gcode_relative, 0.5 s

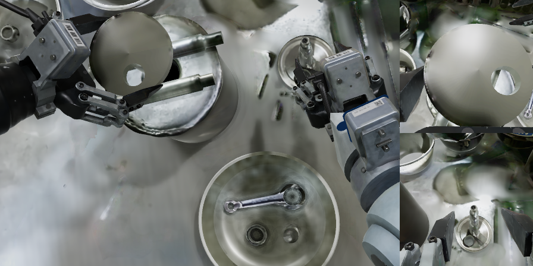R 465 -208 207, 71 29 -65, 38 -93 0, 54. L 445 -1 327, 41 -56 -71, -80 -59 0, 98. Camera 300 -194 880, 9 21 -97, 2 -98 -21

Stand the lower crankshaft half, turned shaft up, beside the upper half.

T1 G91 G1 X-8.6 Y9.1 Z9.8 A7.1 B1.7 C-0.4 S59.8
T2 G91 G1 X-3.1 Y0.7 Z-0.2 A-4.1 B5.4 C4.2 S57.3
